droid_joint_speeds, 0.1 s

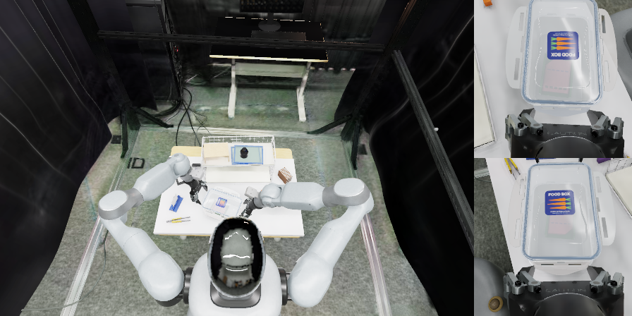R joints 42 53 -102 106 84 -26 -5, 426 -25 97, 14 43 -89, 94 -33 -1, 82. L joints -22 -45 69 -77 -20 8 69, 496 174 95, -12 -31 -94, -94 33 1, 82. Camera -140 5 1406, 57 0 -82, 1 -100 1

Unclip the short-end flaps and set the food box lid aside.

[0.29, -0.45, 0.01, 0.30, -0.10, 0.21, -0.19, 0.30, -0.14, 0.11, -0.19, 0.10, -0.39, -0.22, 0.37, 0.30]
